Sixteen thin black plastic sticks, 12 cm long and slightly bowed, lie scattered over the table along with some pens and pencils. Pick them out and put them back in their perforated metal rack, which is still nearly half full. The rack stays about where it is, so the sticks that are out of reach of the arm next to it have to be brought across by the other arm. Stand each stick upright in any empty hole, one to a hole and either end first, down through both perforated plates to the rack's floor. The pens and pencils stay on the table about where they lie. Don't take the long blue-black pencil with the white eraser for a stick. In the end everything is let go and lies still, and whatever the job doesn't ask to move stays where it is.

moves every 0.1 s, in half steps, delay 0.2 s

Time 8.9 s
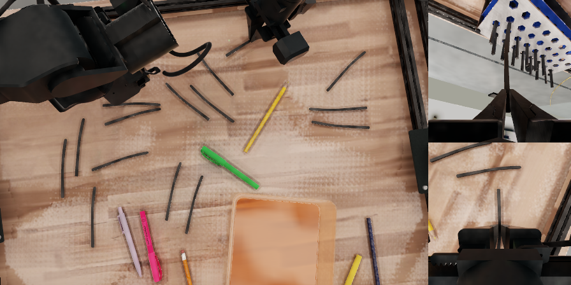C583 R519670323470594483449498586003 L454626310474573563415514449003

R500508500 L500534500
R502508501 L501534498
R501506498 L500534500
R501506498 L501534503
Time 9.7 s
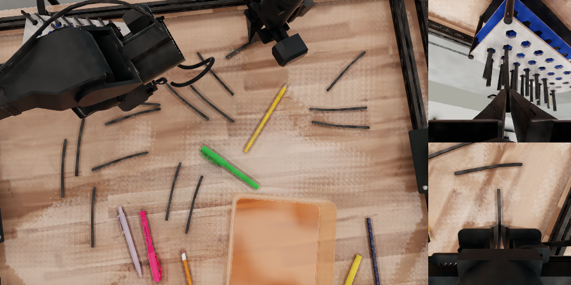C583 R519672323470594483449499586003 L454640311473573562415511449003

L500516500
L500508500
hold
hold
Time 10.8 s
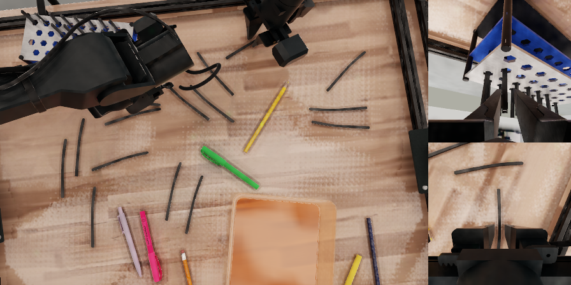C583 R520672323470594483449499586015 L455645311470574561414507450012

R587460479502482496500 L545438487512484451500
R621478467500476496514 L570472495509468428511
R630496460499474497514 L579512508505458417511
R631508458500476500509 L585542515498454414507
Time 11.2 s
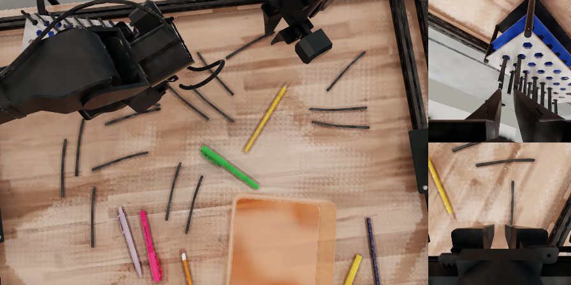C583 R531665320473594481442500582018 L461636309482576562422527444013

R629512457499480502500 L584552518493454414500
R607512463501484503500 L583556520487454414500
R588510466501488503500 L585556521482454414500
R555504478503492503500 L584556518477456416500
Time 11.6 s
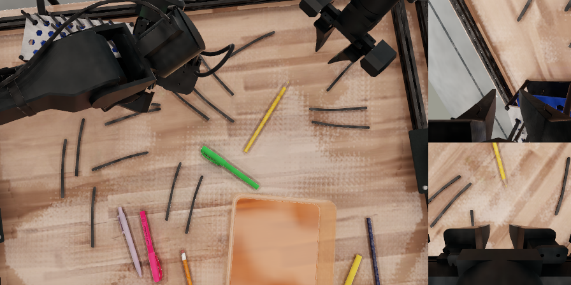C583 R557666312476594476430501572030 L478644312509581558470558424021

R534504486 L584556516473460417500
R513502495 L581556513467464419500
R504500500 L578552511465468420500
L561544509466474433500
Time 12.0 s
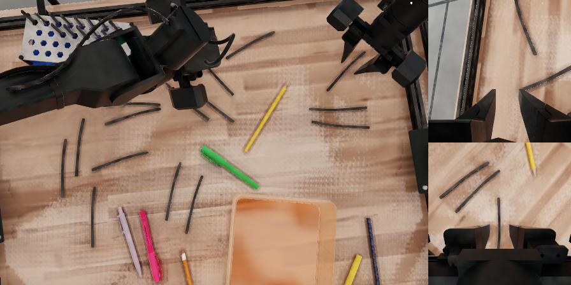C583 R567667308476594475427499568030 L495656315538576552528545415021

L550534504471482446500
L531522504480488465500
L517516501486494477500
L509506499494498489500
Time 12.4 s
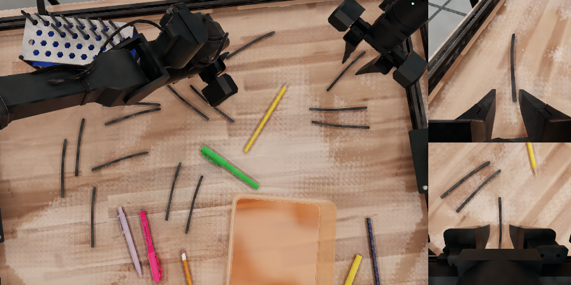C583 R568667308475594475427499568030 L506664317560566545555507417021

L503502499
hold
hold
hold
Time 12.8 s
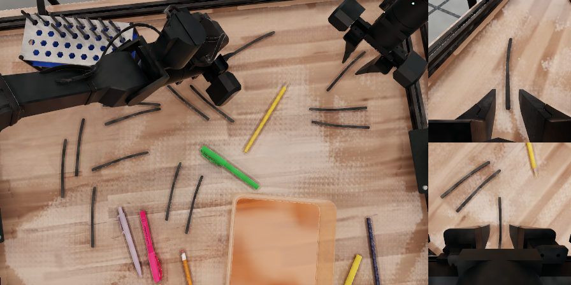C583 R568667308475594476427499568030 L508665317564563544556500417021

hold
hold
hold
L501496503
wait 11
R498512499500498500500 L504514500
R499524497 L508526501
R499528497 L508534501
R498526499 L508532501499502502500
R499522497 L504528502
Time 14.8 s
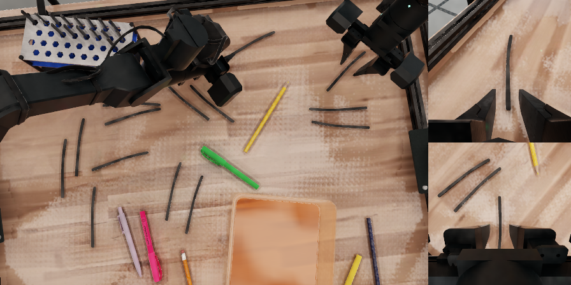C583 R568669308476594475426499568030 L509669317564563544556500417021

R500516500 L503520499
R500510500498500499470 L502512501500500500478
R500506500498500499470 L500506500500500500478
R501504498498500499483 L501504498500500500489
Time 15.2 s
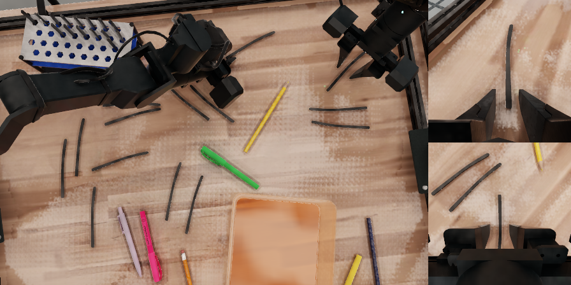C583 R567673307476594475426499567024 L510673317564563543556500417016

L499506497
L499506497
L499506497
L498504499
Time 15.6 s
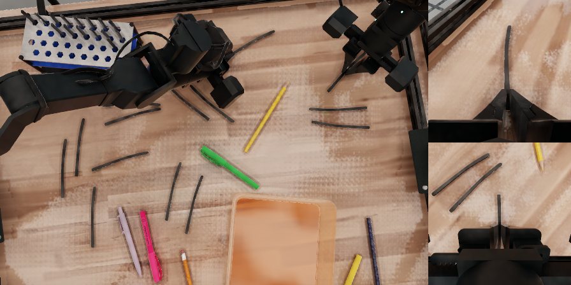C583 R568673307476594474426500568003 L510673317565563544556500417003

L498504499
L498504499
hold
L498504499
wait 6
L493492497505504509497
L488478497511508515497
R490492504500502500498 L468452497524516536497
R477484508502506501498 L452430495534524554497
R446466514501514503498 L440410492540534565497
R420454518500522504498 L436404488540540569497
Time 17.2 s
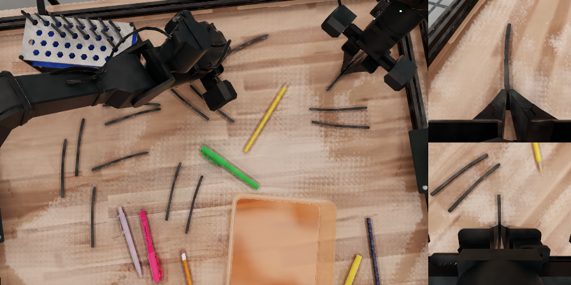C583 R566673308476594475427499568003 L505669316555570545547518413003

R394462518499530502498 L428404485537544572497
R385476514496536498498 L425406481533546571497
R381492514496540498498 L422406480528548571497
R383502513497542497498 L422406478525550569497
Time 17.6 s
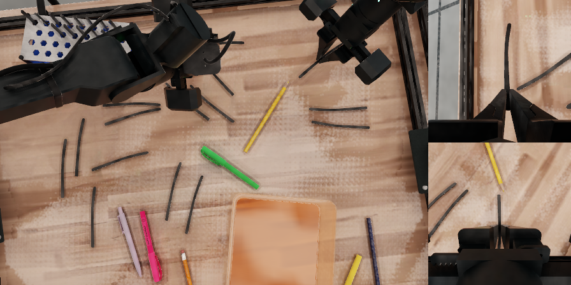C583 R549666311471594480439498579003 L491652313533580550501553415003

R401508508499536497498 L418406478522552570497
R419508507500530500498 L419408476520552571497
R448506504500520500498 L418412478516552570497
R467504501498514499498 L417418480512550568497
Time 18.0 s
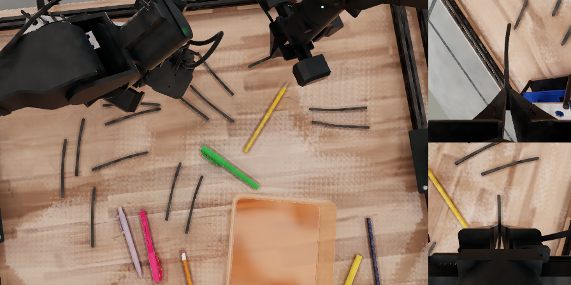C583 R527667314468594487462500593003 L475635309511583555445551434003

R486502503500506500498 L427446488509540560497
R496502500 L436468497510530552497
L463494500507516529497
L485508504504506510497
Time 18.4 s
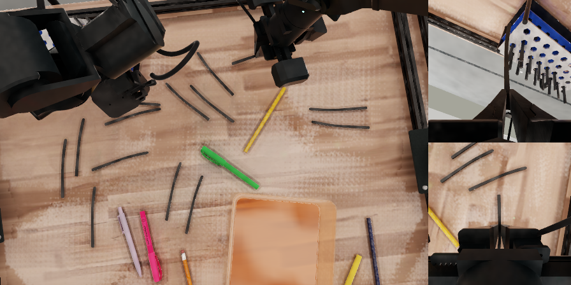C583 R521668314467594490470500595003 L459622305492579560411521460003

L498508504
L501496503
L501492503
L501492503
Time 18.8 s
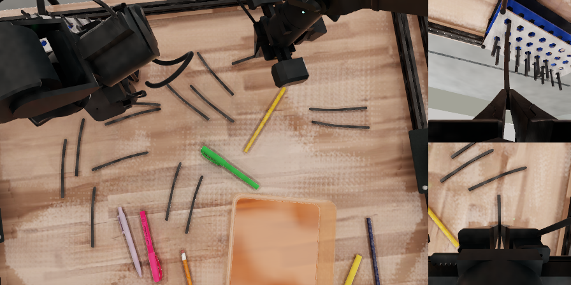C583 R522668314467594490470500595003 L456624305487577562407513466003

L501492503
L500494500
L502494501
L502496501
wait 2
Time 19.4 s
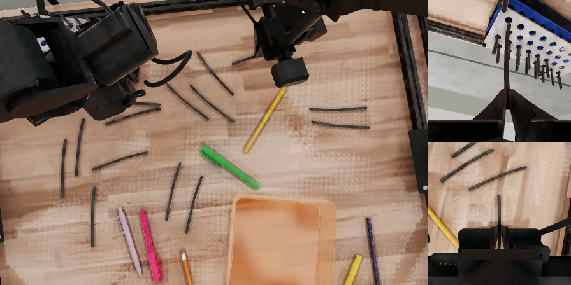C583 R522668314467594490470500595003 L456623306488577562407513465003

hold
R500504500 L500502500504500502497
R502508501 L500504500505498504497
R500510500 L502508501
R500512500 L502510501
R499514502 L500514500
